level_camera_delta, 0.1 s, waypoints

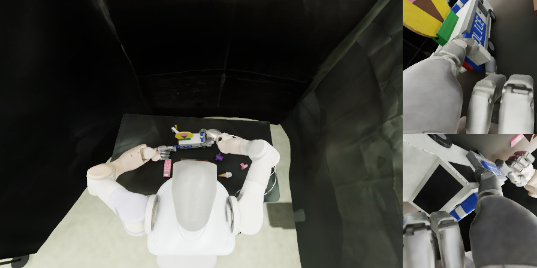R 29 1140 509, -58 81 -4, 9 1 -100, 73, tips -57 -57 202, -56 -147 200, -22 -78 98, -3 -80 91, 16 -86 80. L -163 1152 436, 99 0 10, 0 100 -1, 22, tips -42 81 194, -41 112 195, -25 78 97, -3 80 94, 15 86 83. Camera 1219, 2 90 44, 100 -2 0

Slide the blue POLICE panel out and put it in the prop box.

R500500500500501501481t500500500i501501500 L451500496501501500482r500500500
